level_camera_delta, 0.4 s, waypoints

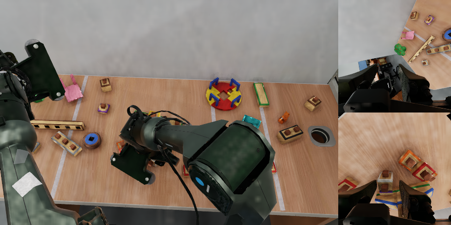R -43 685 346, 11 97 23, -86 -2 51, 53. L -335 429 401, -40 58 71, 28 82 -50, 53. Camera 712, 0 81 58, 100 0 0

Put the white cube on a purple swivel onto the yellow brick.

R506507500499501498447 L500500500500500500501
